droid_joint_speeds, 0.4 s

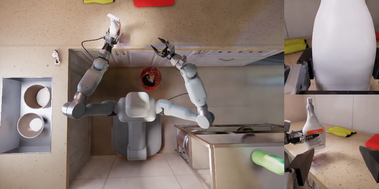R joints -41 -42 39 112 138 -15 -24, 444 -131 996, 70 71 -8, 71 -70 0, 71. L joints 61 57 -42 -118 -145 -17 -5, 586 143 924, 93 -36 0, -36 -93 0, 57. Camera 20 8 1942, 8 -4 -100, -3 -100 4

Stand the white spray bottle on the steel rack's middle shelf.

[-0.09, -0.07, 0.08, -0.02, 0.07, 0.04, 0.03, 0.31, 0.12, 0.02, -0.24, -0.01, -0.03, 0.00, 0.05, 0.84]
